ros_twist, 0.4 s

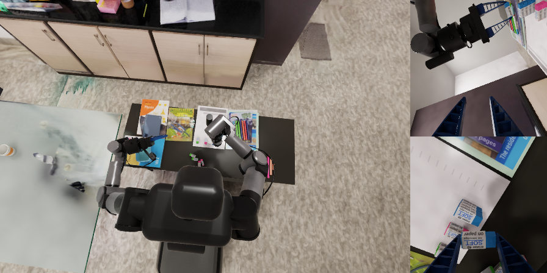R 399 -82 95, 0 -1 -100, -87 -49 0, 43. L 368 208 219, 37 -93 1, 36 13 -92, 29. Camera 63 -47 1266, 30 2 -95, 10 -100 1

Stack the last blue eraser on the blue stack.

right_twist: {linear: {x: 0.043, y: -0.016, z: 0.015}, angular: {x: 0.00, y: 0.00, z: -1.12}}
right_gripper: {position: 0.033}
left_twist: {linear: {x: 0.000, y: 0.000, z: 0.000}, angular: {x: 0.00, y: 0.00, z: 0.00}}
left_gripper: {position: 0.030}
